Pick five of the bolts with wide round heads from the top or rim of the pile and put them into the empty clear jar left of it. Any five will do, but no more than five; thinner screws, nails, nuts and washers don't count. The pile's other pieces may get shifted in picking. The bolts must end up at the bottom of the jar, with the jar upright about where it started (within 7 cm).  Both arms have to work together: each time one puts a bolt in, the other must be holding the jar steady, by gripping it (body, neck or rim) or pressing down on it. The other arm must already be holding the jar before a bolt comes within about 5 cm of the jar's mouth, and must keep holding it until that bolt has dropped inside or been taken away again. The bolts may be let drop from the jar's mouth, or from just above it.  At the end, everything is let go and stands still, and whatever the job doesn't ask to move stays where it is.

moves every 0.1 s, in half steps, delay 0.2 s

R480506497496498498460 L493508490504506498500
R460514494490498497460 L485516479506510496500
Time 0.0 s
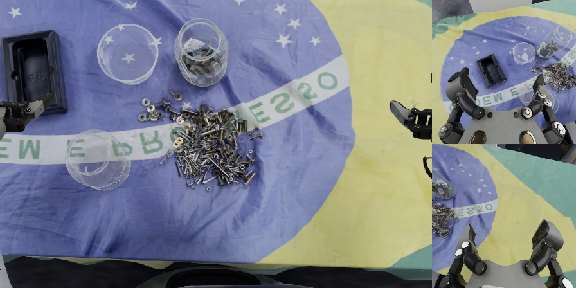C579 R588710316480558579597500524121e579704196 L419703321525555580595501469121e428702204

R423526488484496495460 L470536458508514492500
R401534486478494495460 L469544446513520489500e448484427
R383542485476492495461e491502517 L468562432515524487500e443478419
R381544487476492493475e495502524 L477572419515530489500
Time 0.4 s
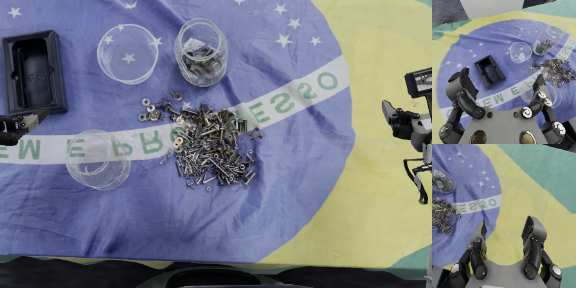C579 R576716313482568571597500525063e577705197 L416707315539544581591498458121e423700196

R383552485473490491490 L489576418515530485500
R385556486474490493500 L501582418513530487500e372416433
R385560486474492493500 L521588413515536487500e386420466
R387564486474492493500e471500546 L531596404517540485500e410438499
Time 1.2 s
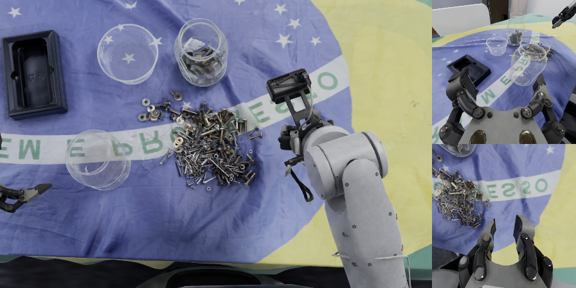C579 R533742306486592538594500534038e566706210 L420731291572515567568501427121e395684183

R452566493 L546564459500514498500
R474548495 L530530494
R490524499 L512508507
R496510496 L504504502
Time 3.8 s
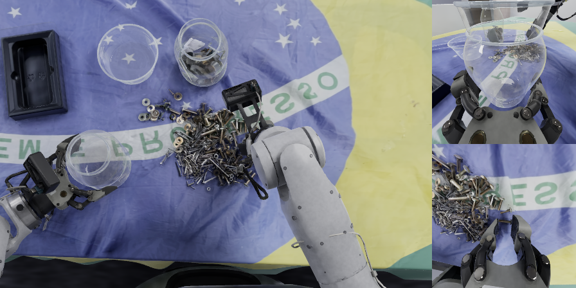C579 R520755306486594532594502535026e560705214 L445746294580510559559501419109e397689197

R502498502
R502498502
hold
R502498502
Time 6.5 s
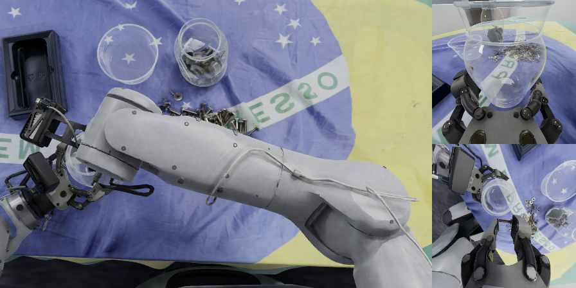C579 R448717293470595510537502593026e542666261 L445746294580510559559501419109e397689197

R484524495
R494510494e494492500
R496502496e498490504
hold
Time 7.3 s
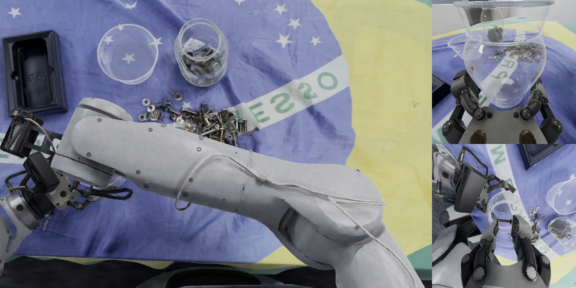C579 R443722292470595510535501594034e536663261 L445746294580510559559501419109e397689197

R518486503500492500483e523472521
R547478517504484498483
R588486525502476498489
R616494529500468498500
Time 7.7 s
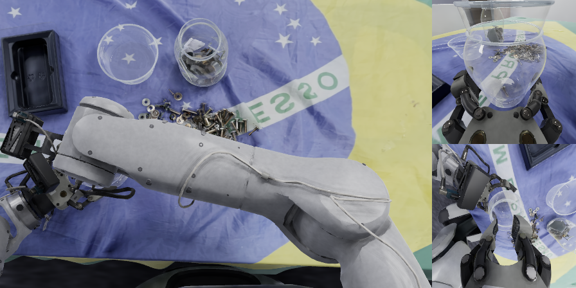C579 R446719293470595508529501596020e542660263 L445746294580510559559501419109e397689197

R634516536498466498500
R636530536498464498500e611484510
R634544534498464498500e600486502
R634552536500464496500
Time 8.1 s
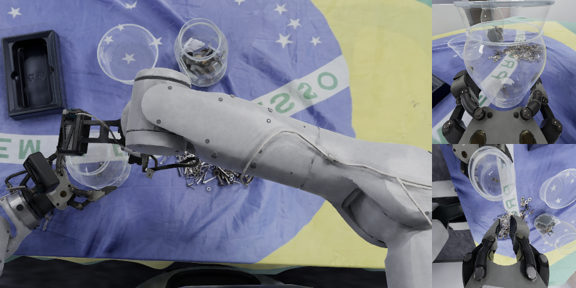C579 R466720297469595501505500600018e558660266 L445746294580510559559501419109e397689197

R630562531498464496500
R626566527498464496500
R622576525496466498500
R618580523496466498500
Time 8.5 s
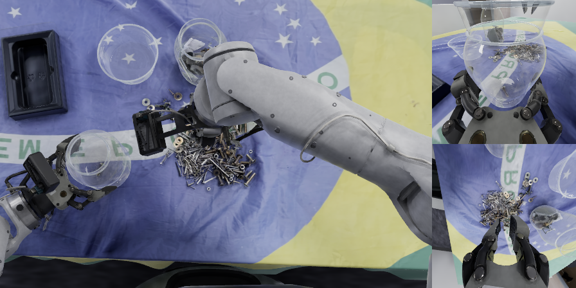C579 R492731304472596493474499597018e574658265 L445746294580510559559501419109e397689197

R607586518496478498500
R616586527500482494500e499444518
R600576524500492494500e492474508
R561558515
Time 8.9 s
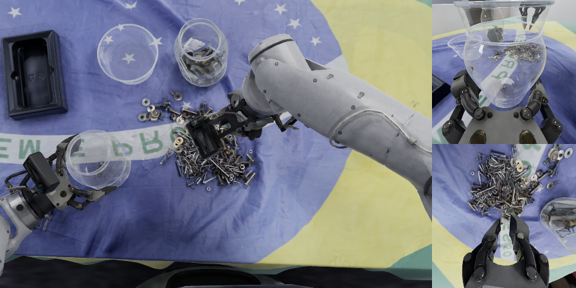C579 R511746308474595487454500589018e580655265 L445746294580510559559501419109e397689197

R520526505
R502508498
R496500498
R496500498
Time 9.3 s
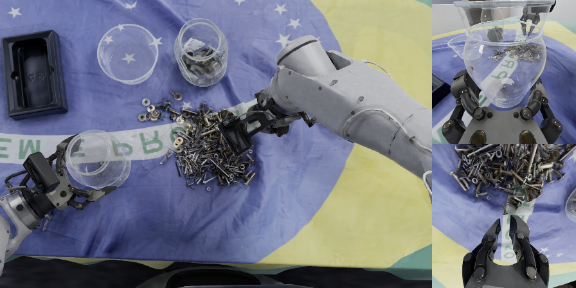C579 R522756310477596486452501588018e579653266 L445746294580510559559501419109e397689197

R496500498
hold
hold
hold
hold
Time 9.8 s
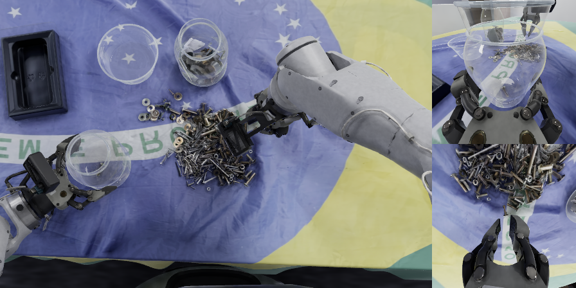C579 R522756310476596486453501588018e578654266 L445746294580510559559501419109e397689197

R494514500
R490530499
R491534490
R495528490e474498505
R498516494e476486509
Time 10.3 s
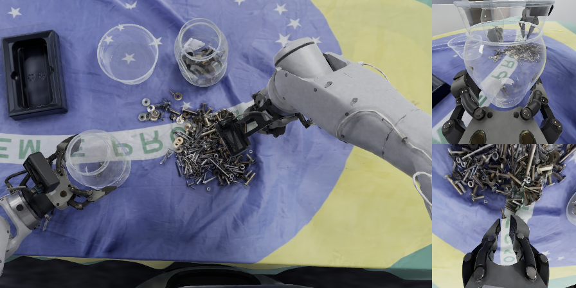C579 R520759310476596486453501588018e576655266 L445746294580510559559501419109e397689197

R504506502
R502502502500500498482
R500502500500500500482
R500502498500500500490e486484507
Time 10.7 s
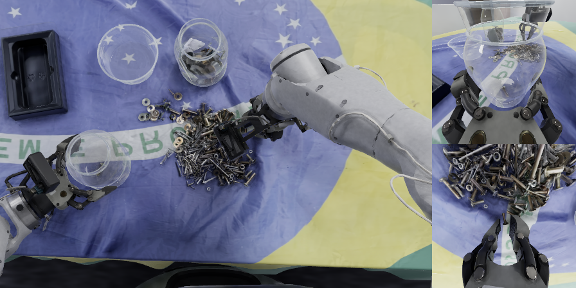C579 R520762310476596486453501588011e573653267 L445746294580510559559501419109e397689197

R502500498500500500490e484482507
R506488500500498496490
R502476500
R498452502
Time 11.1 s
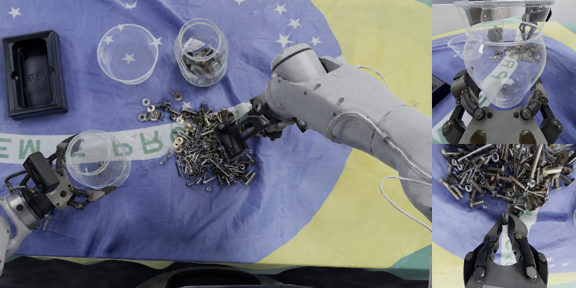C579 R520762309476596486453501588011e572651268 L445746294580510559559501419109e397689197

R502436502
R502456504e506454506
R504484504e496472504
R506500500
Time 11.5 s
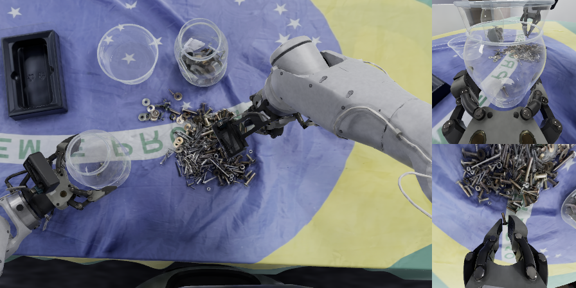C579 R519752310476596486453501588011e574645268 L445746294580510559559501419109e397689197

hold
hold
hold
hold
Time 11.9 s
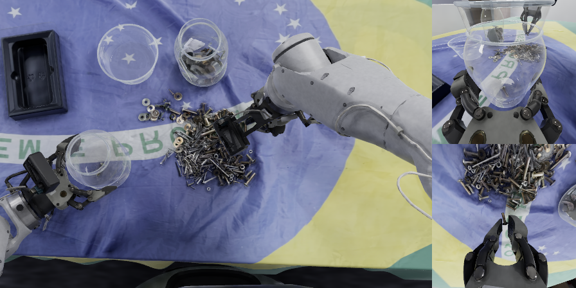C579 R520752310476596486453502588011e574643269 L445746294580510559559501419109e397689197

hold
hold
hold
R492480498
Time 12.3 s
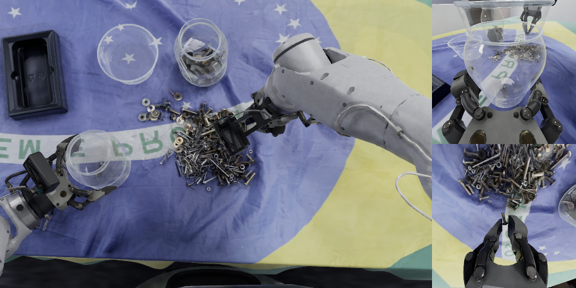C579 R520752310476596486453502588011e574642269 L445746294580510559559501419109e397689197

R486460497500502502490
R464430494500506502490
R445414491500508502490
R419408487502506502490e472432504
R409414483502506502490e458436504
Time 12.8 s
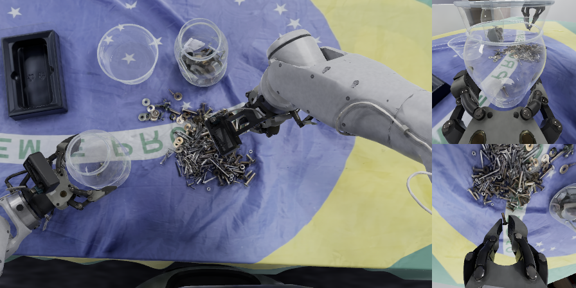C579 R513740308475596486457502590011e573635269 L445746294580510559559501419109e397689197

R401424480502506500490
R397432478500508500490
R388438474500506500490
R386444474502506502490
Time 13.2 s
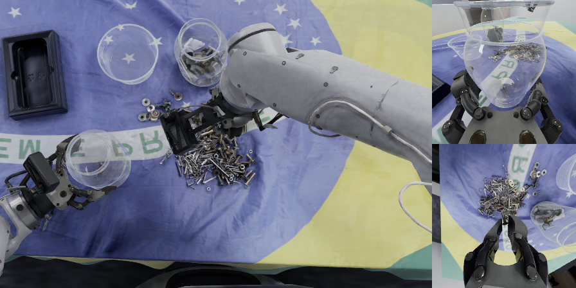C579 R493725303473595487464502593011e565625270 L445746294580510559559501419109e397689197

R382454475502506502490e436502498
R380460475502506500490e432516498
R372476469498508504490
R370488465498506504490
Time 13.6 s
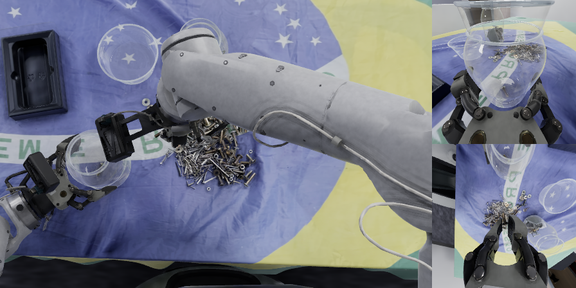C579 R471715299472596490470501595011e551623269 L445746294580510559559501419109e397689197

R384514469500504502490
R390532470500504500490e413574477
R429544476e441576481
R453542477494500504490
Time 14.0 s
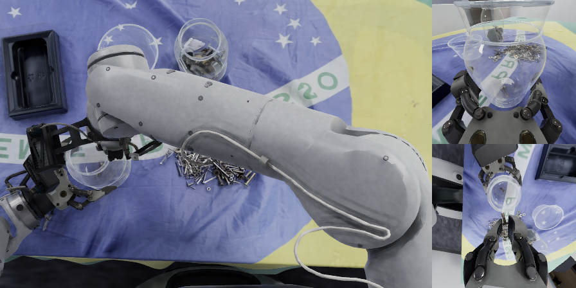C579 R450715295471595492474500596011e537628266 L445746294580510559559501419109e397689197

R484526493
R496510498
hold
hold
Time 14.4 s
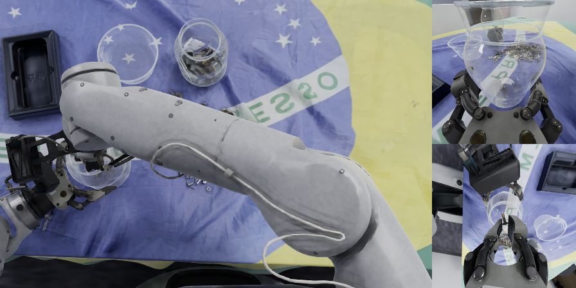C579 R442721292470595491474501597011e529638264 L445746294580510559559501419109e397689197

R500502500500500500529
R500502500500500500529
R500500498500500500523
R500498498500500500506
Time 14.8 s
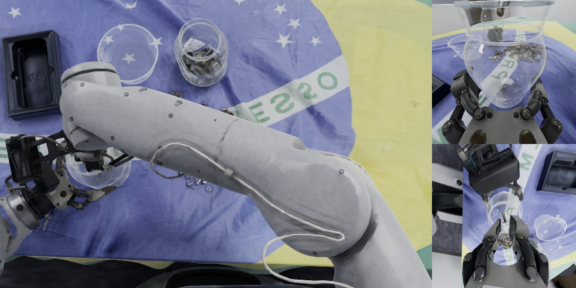C579 R442721292470595491474501597025e529638264 L445746294580510559559501419109e397689197

R522492505500502500500e533508514
R545488513500506500500e557504525
R581490523498510502500
R610494532500510502500
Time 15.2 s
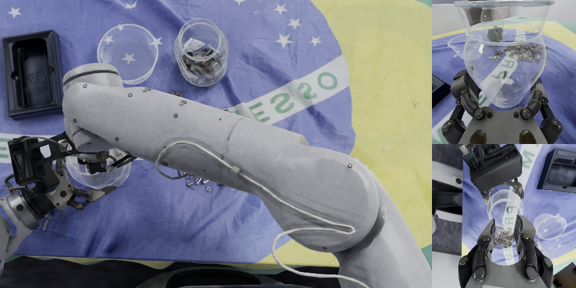C579 R445721292470595491474501597039e533638265 L445746294580510559559501419109e397689197

R629508541500512504500
R633524541500514502500e629518513
R634540538498514500500e620532501
R624546531496514504500
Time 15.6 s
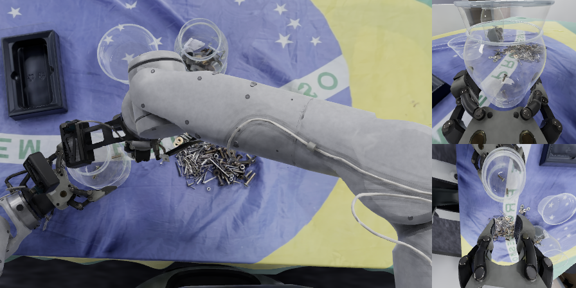C579 R466722298468594493480500598039e554637270 L445746294580510559559501419109e397689197

R622556531498514504500
R622564529498514502500
R618574525498514502500
R614580526498514502500e568552470
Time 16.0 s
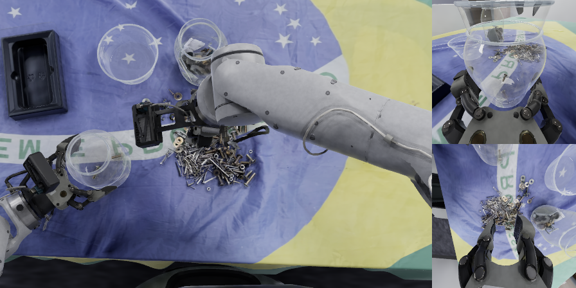C579 R490731305465594496489500599039e574643269 L445746294580510559559501419109e397689197

R603586522498510500500e548558471
R589586521498510502500
R561570513498506500500
R540556506
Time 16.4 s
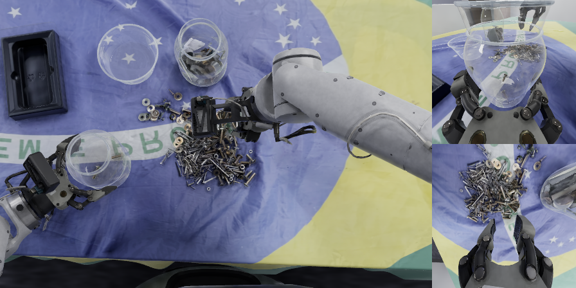C579 R512749311463593498496500600039e585652264 L445746294580510559559501419109e397689197

R514528501
R504508498
hold
hold
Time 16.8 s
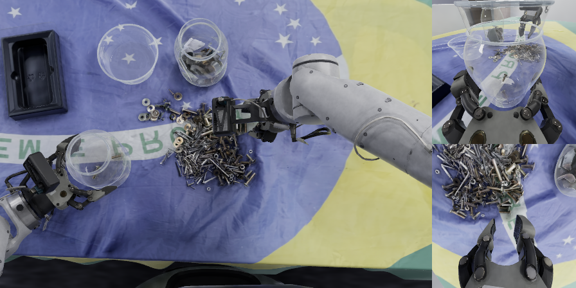C579 R517756312464593498498501600039e586656263 L445746294580510559559501419109e397689197

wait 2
R494514502
R488530503
R488534497
R490526495
R494516498
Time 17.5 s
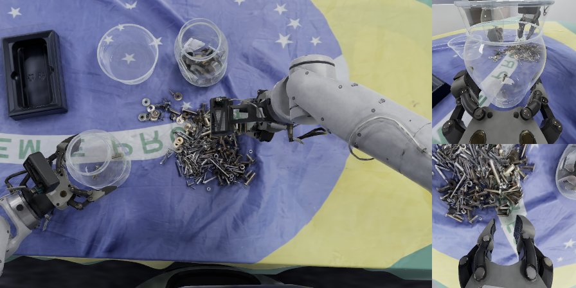C579 R516759312464593498498501600039e584657263 L445746294580510559559501419109e397689197

R496508498
R498504498500500500460
R500504500500500500460
R500504500500500500474
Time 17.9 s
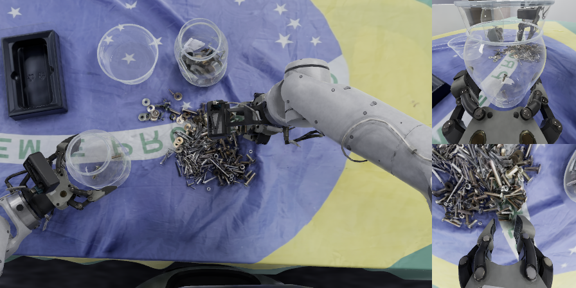C579 R515762311464593498497501600033e582659263 L445746294580510559559501419109e397689197

R500502500500500500474
R500490498500500500474
R500478498
R502452504
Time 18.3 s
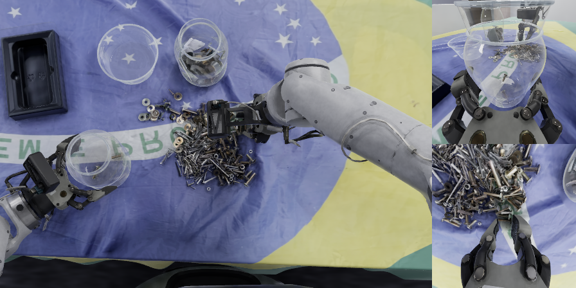C579 R515762311464593498497501600026e582658263 L445746294580510559559501419109e397689197

R502432508
R501452510
R501480510
R502496504
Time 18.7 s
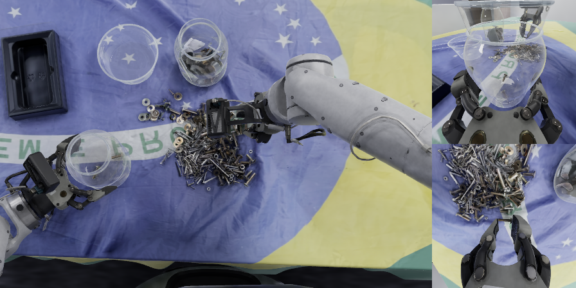C579 R515753311464593498497501600026e585655263 L445746294580510559559501419109e397689197

R502496504
R502496504
R502496506
R500498504
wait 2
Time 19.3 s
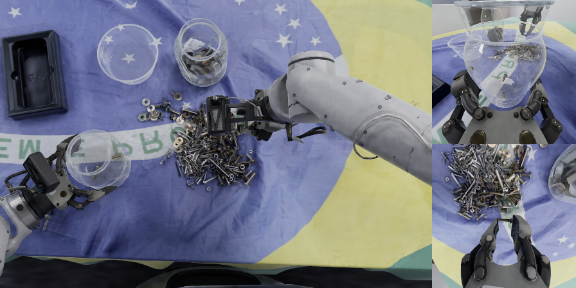C579 R515752311464593498497501600026e586653263 L445746294580510559559501419109e397689197

hold
R492476498500502500490
R484452497500506498490
R453422491500510500490
R431404484500512500490
R406402475500512500490
R394408472502512498490e461486516
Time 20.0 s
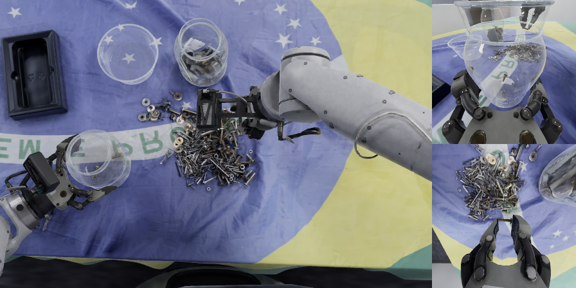C579 R508739310465594500506502600026e585649264 L445746294580510559559501419109e397689197

R382418465502510498490e445498519
R374426461500512500490
R369442455498510500490
R367446459500510500490
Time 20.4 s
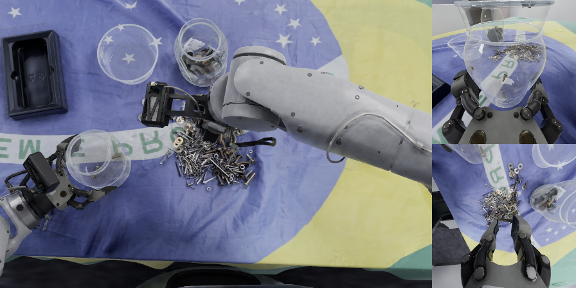C579 R490724306467594505517501598026e578645267 L445746294580510559559501419109e397689197

R363460460500512500490
R361472458500512498490e376512497
R367502457500508498490e373526485
R371528455498506500490
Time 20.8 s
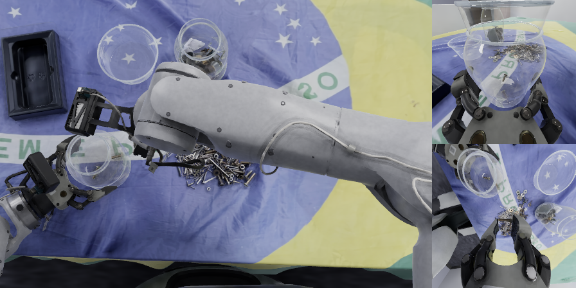C579 R462714299470595509530501596026e556645269 L445746294580510559559501419109e397689197

R414544467
R449546477
R481532489
R492514492
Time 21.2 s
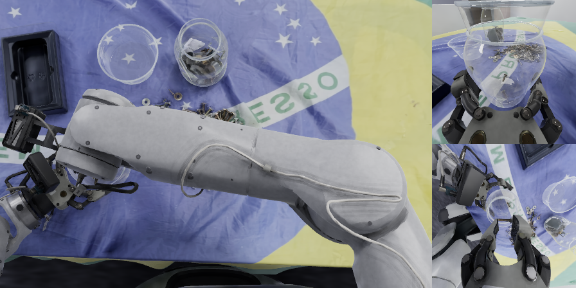C579 R444719293470595509533501594026e539648266 L445746294580510559559501419109e397689197

R496504496
R498504496
R498504496
R498504496
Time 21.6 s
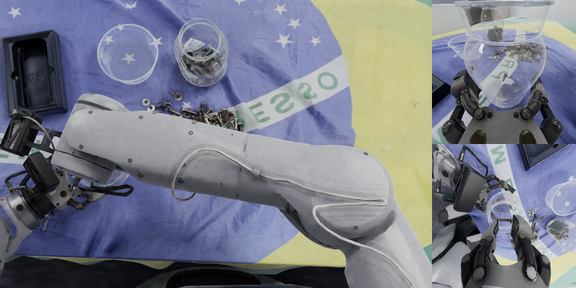C579 R443721293470595509533501594026e536650265 L445746294580510559559501419109e397689197

R498502496
hold
R500500500500500500514
R500500500500500500513
R500498500500500500511
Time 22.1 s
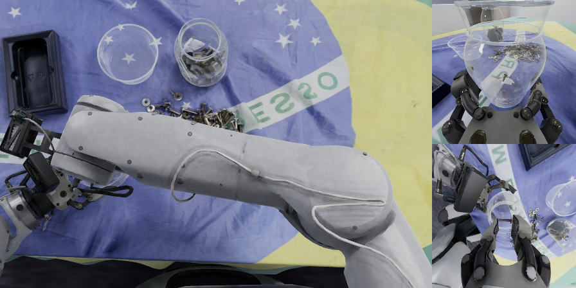C579 R443722292470595509532501595027e536650265 L445746294580510559559501419109e397689197

hold
R522492497500504500500
R544486494500506502500
R586488495502512502500
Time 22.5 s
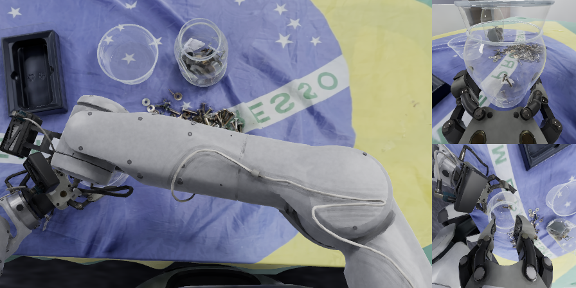C579 R443721292470595509533501595038e538650265 L445746294580510559559501419109e397689197

R616492493502516502500
R630510493502518502500e635524506
R634526492502518502500e636534490
R633542482498518502500
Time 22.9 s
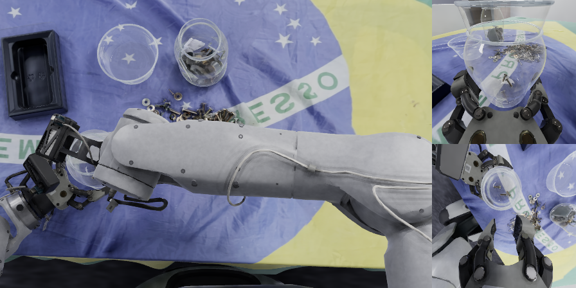C579 R463720290470594514542500591038e558651268 L445746294580510559559501419109e397689197

R631550487498520502500
R627562485498520502500
R625568485500520500500
R623576483500520500500e600540434
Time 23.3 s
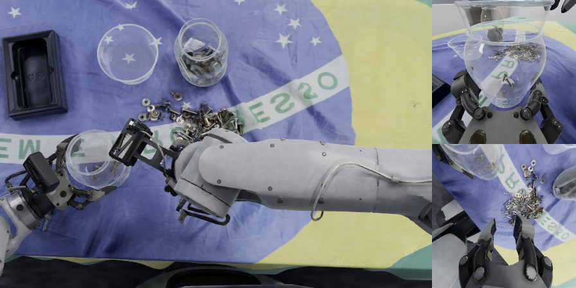C579 R484728287469594517551501586038e580657264 L445746294580510559559501419109e397689197

R617580483498520500500e592542427
R605586482496516500500
R593586485498510500500
R567574488
